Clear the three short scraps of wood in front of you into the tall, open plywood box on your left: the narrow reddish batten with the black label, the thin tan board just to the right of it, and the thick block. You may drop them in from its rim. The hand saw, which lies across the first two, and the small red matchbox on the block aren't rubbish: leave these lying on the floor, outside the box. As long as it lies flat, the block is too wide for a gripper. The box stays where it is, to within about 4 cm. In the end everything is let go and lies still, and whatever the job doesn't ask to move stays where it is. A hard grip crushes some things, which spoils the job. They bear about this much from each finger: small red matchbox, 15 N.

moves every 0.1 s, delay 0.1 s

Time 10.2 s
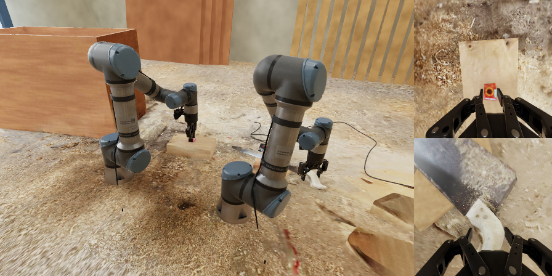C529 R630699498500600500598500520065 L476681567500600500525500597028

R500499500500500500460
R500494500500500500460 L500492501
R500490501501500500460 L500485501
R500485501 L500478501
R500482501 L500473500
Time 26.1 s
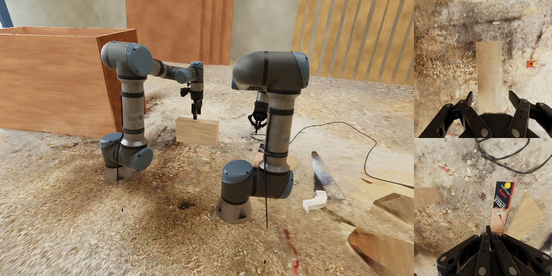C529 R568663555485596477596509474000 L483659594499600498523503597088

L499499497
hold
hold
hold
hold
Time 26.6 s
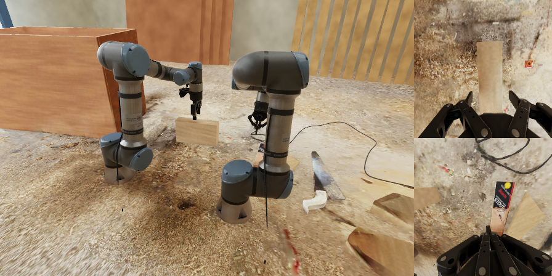C529 R568663555485596477596509474000 L483659593500600500523500597088

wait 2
L501505502
L501509502
L501519503
L501528503
L501535502
L500539501
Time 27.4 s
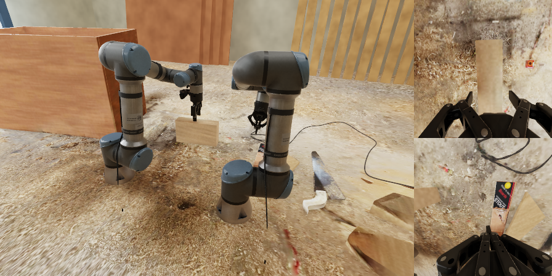C529 R568663556485596477596509474000 L483663594500600500523500597088

L500535501
L500531500
L500522500
L500515500
L499509500
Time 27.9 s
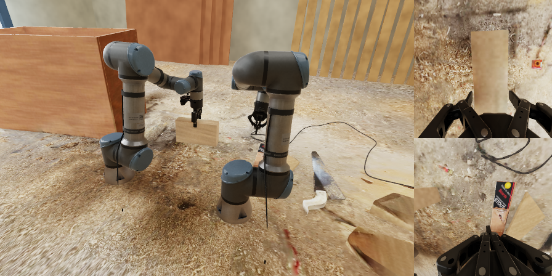C529 R568663556485596477596509474000 L483672594500600500523500597088

L499505500
L499503500
L500502500
hold
hold
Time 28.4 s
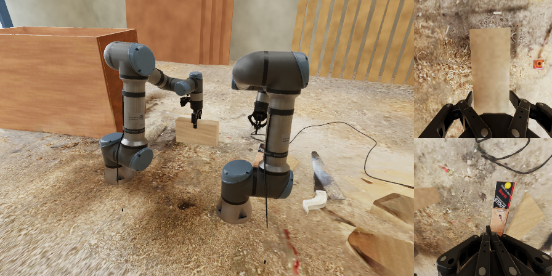C529 R568663556485596477596509474000 L483673594500600500523500597088

hold
hold
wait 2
L500499500500500500460
L500499500500500500460
L500499500500500500460
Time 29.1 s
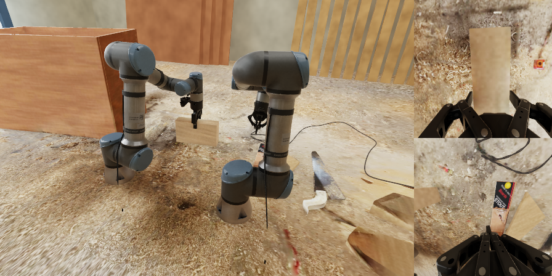C529 R568663556485596477596509474000 L483673594500600500523500597088

hold
L500499500500500500460
L500499501501500500460
L500495501501500500460
L500491501501500500460
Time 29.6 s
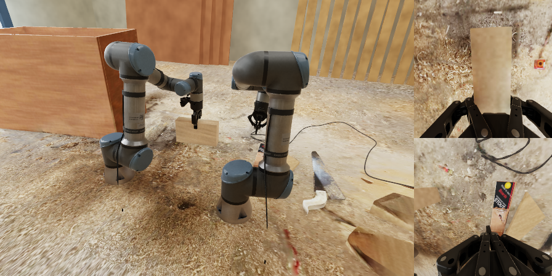C529 R568663556485596477596509474000 L483673594500600499523501597068

L500480501
L501469500
L501467501
L501469500
L501478500
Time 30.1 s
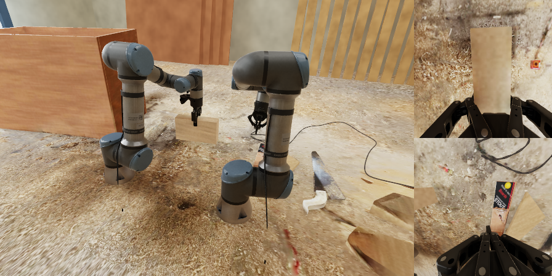C529 R568663556485596477596509474000 L483667594500600500523500597068

L501485500
L501491500
L501495500
L501496501
L501497501
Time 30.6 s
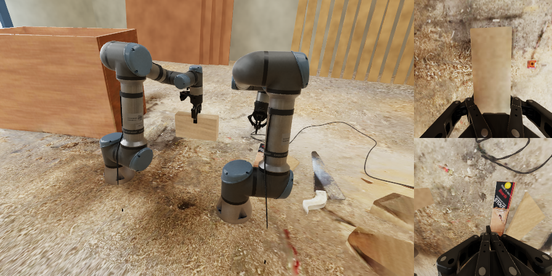C529 R568663556485596477596509474000 L483664594500600500523500597068

L501498501
hold
hold
hold
hold
R506498492500501499540 L496491501501499500490
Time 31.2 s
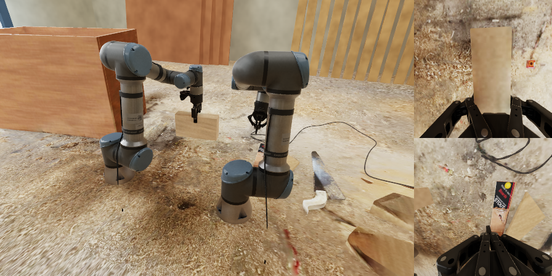C529 R568663556485596477596509474000 L483663594500600500523500597068

R511496484500503499540 L492481502502498500490
R523492464501508497540 L482456504505497500490
R533489447502512496540 L473434506508495500490
R542486433503515495540 L465413507510493500490
R547484424504517495540 L460399508512492500490
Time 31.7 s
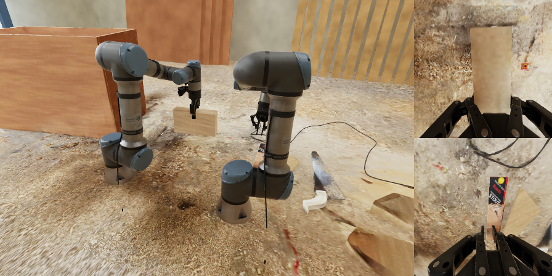C529 R574661546486597479595507468037 L479651595500600505521495598068

R550483419504518495540 L457391509513492500490
R552483416504519494540 L455387509514492500490
R552483415504519494540 L454385509514491500490
R552483415504519494532 L453385509514491499490
R552482414504519494518 L453384509514491499490
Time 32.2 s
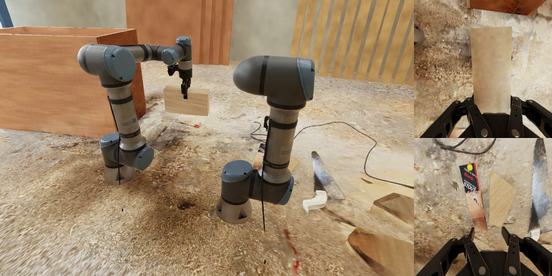C529 R590655522488598486587503451079 L466618598499598519512481597068

R552482414503519494508 L453384509514491499490
R552482414503519495505 L453384509515491500490
R552482414503519495500 L453384509515491500490
R552482414504519495500 L453384508515492500490
R552482413504519494500 L453383508514492500490
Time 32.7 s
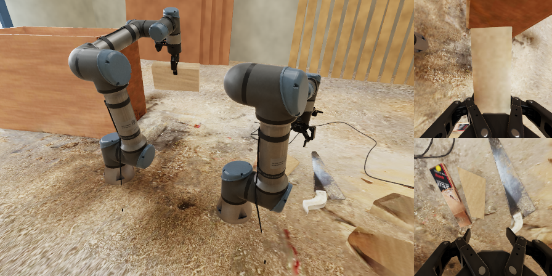C529 R606650497492599492576501435087 L452583601497594534503466594068

R552482413504519494500 L453383508514492500490
R552482413504519494500 L453383509514491500490
R552482414504519494500 L452384509514491499490
R552481416504519494500 L451386511514491499490
R545484428503516495500 L445390514515491499490
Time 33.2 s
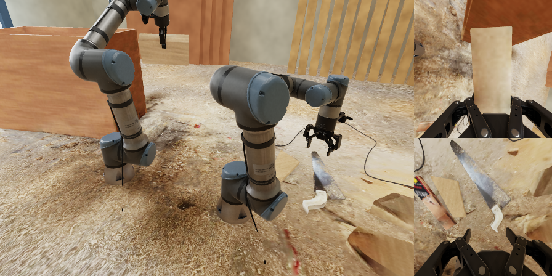C529 R622645471497600498561500421087 L438547604494588547495452588068

R537487440502513496500 L439393516515491500490
R525492459501509498500 L428403521515490500490
R516495475501505499500 L419411525515490500490
R509497486501503499500 L408427530513489501490
R505499493 L399439533512489502490
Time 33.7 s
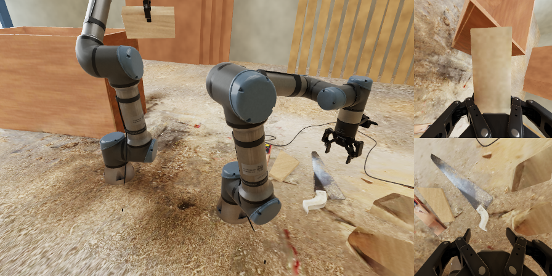C529 R631642457500600500552500415087 L418517610489579560487439578068

R502499497 L392457537510489503490
L387470540509489503490
L384482543508490503490
L382491544508490503490
L380497545507491502490
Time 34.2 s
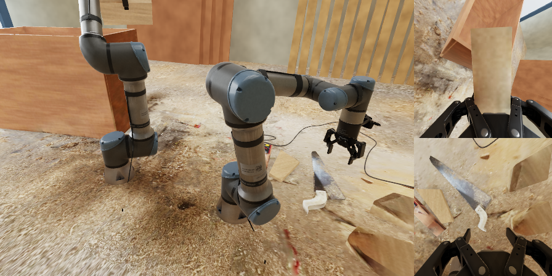C529 R631641456500600500552500414087 L385506621480573566480431570068

L380501545507491502490
L379504545507491502490
L379505545507491502490
L379506545507490502490
L379507545507490502490
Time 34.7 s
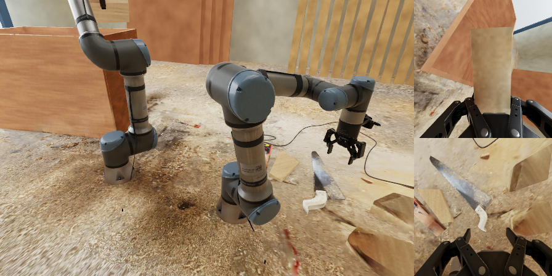C529 R631641456500600500552500414087 L349506634472567569476426563068

L387515544507491502490
L396524542506492502490
L417542539505494502490
L436559535503496501490
L457560529
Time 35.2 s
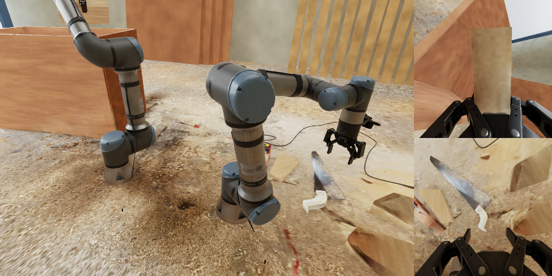C529 R631641456500600500552500414087 L319513646465562570472422556068

L472557523
L484541514
L491525508
L495514504
L497506502
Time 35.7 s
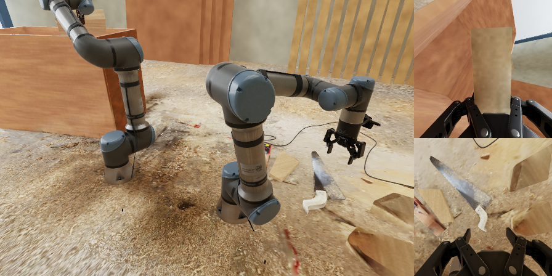C529 R631641456500600500552500414087 L312526651464562570472421555068

L498503501
hold
hold
hold
hold
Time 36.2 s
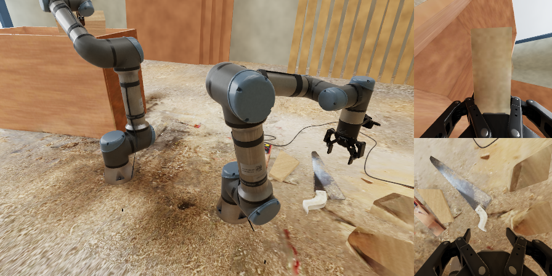C529 R631641456500600500552500414087 L312527652464562570472421555068

hold
hold
L501499500500500500520
L501499500500500500520
L501499500500500500520
L501499500500500500520
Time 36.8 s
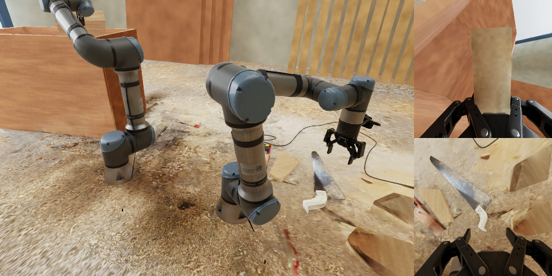C529 R631641456500600500552500414087 L312527652464562570472421555068

L510498496498502500520
L518500492497504499505
L542499482493509499500
L564495472491514498500
L584491463489518498500
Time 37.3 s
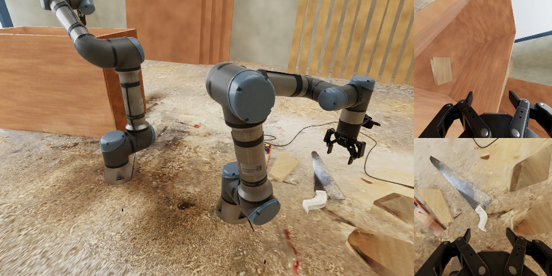C529 R631641456500600500552500414087 L318525649467563570474422558088

L597489457487521498500
L606490453486523497500
L610492450486524497500
L612496449486524497500
L613499448486524497500
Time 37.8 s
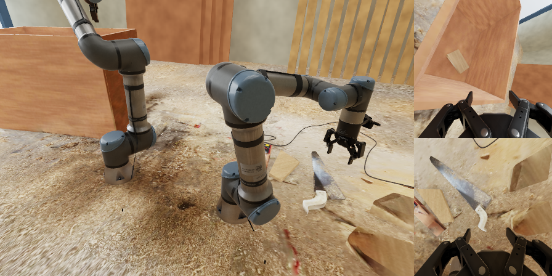C529 R631641456500600500552500414087 L349521636484573567488431572088

L613505447486524498500
L613511447486524498500
L611521448486524498500
L609530450486523498500
L606542452488524501500
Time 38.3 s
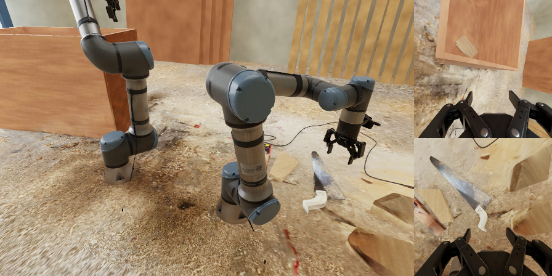C529 R631641456500600500552500414087 L384523621502581558506442581088

L604551455489525504500
L601560457491526506500
L598566459493527507500
L595571461494526508500
L593575463494526508500
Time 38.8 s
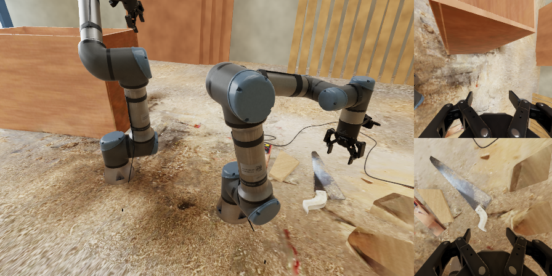C529 R631641456500600500552500414087 L415538608512587548530450581088

L592577464494525508500
L592579464494525508500
L592579464494525508500
L592579463495524508500
L592579463495524508500
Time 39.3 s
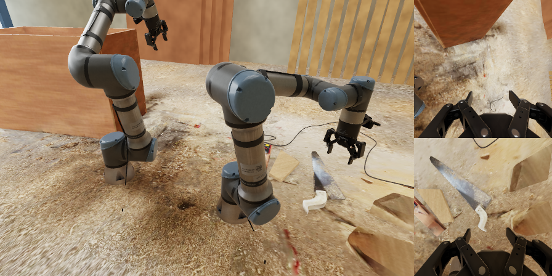C529 R631641456500600500552500414087 L443561598516590540555458573088

L592580463495524509500
L592580464495525509500
L592581464494525509500
L592581463494525509500
L592581463494525509500
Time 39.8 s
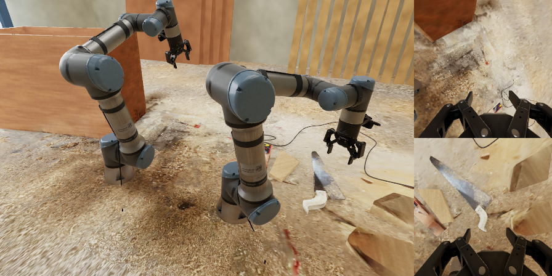C529 R631641456500600500552500414087 L471583587518593531575466557088

L592581463495524509500
L592581463495524509500
L592581463495524509500
L591581462495525509500
L591581462494525509500
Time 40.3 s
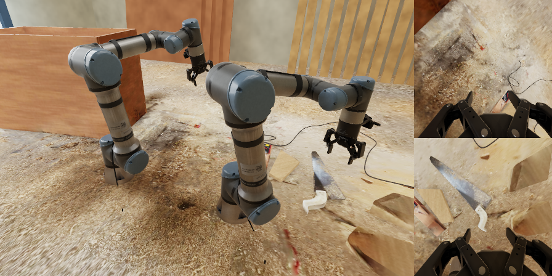C529 R631641456500600500552500414087 L499606577517596522589476538088

L591581462494525509500
L591580463495525509500
L591580463495525509500
L591580463495525509500
L591580463495524509500
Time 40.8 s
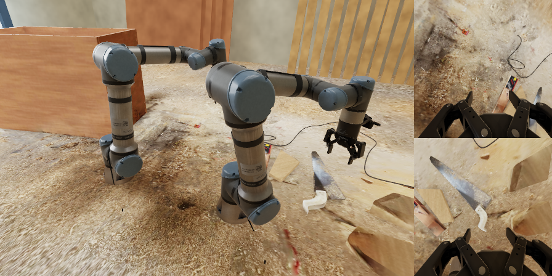C529 R631641456500600500552500414087 L527628567513598513598485514088

L591581463495524509500
L591581463495524508500
L590581462495525508500
L590582462495525509500
L586582464495526509500
